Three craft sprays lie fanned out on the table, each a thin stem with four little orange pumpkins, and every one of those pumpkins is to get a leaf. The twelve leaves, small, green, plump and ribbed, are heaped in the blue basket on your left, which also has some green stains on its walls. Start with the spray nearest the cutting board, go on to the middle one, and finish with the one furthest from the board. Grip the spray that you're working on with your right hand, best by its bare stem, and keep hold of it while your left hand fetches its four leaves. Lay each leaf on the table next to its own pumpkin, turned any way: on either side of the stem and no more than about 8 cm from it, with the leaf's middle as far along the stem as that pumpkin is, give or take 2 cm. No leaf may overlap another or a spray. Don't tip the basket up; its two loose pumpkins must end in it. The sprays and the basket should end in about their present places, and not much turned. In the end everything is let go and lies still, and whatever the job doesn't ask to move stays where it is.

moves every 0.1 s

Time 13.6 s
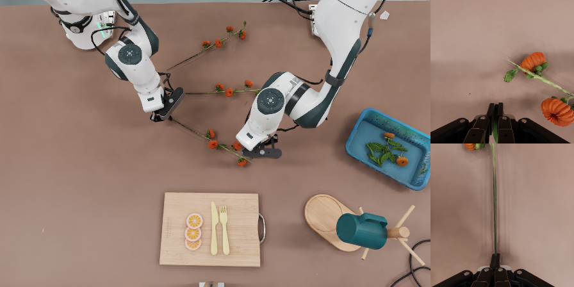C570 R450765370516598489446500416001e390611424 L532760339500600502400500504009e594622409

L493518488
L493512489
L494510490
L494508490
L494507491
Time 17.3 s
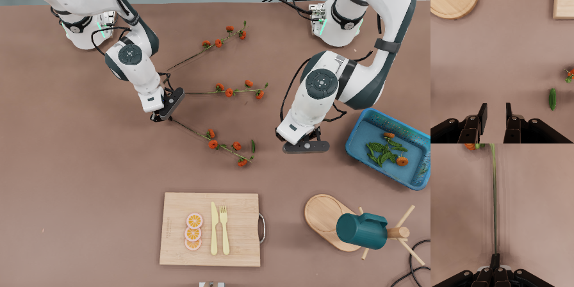C570 R450765370516598489446500416001e390611424 L560735333503600499400503500028e608607423

L592497518502496504511
L590496517501496504506
L588495517500496504511
L586495516500496505506
L585495515500496505511
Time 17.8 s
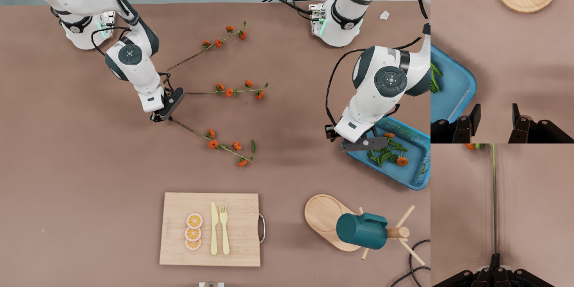C570 R450765370516598489446500416001e390611424 L598736336504600500400504494045e619601430

L585495513500496505505
L585495512500496504509
L584495511499497504500
L580496509499497504500
L577496508499498505500
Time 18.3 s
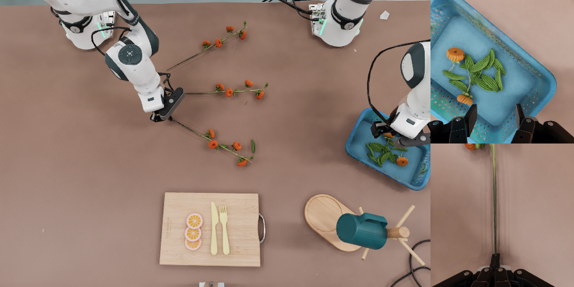C570 R450765370516598489446500416001e390611424 L639736339504600501401504489055e627599434

L564496506499498505500
L553496503499499504500
L534496499498499504500
L521497495498500504500
L509498494499500504500
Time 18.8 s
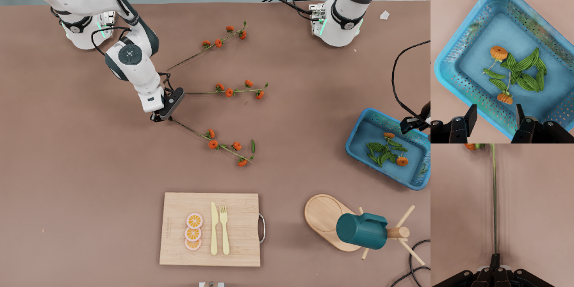C570 R450765370516598489446500416001e390611424 L659735342503600501401504487055e631599435

L503499493499501504500
L499499493499501504500
L497500493499501504500
L497500493499500504500
L496500494499500504500
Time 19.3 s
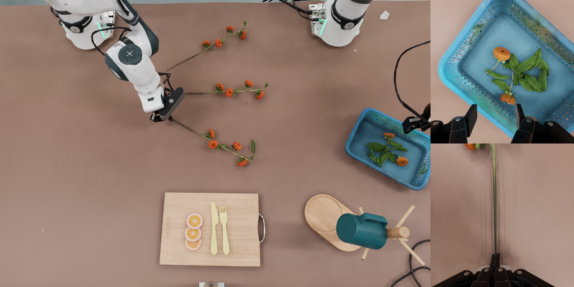C570 R451765370516598489446500416001e390611424 L660734342503600501401503487055e632599435

L496500494499500504500
L497501494500500504500
L499502496
L500502498
L500502500
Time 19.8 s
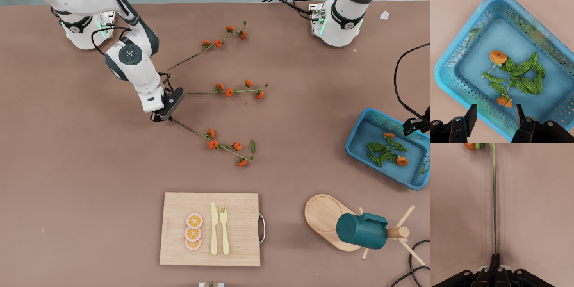C570 R451765370516598489446500416001e390611424 L659735340500600500401500487055e632600434

hold
hold
hold
hold
hold
L496501497499505500495
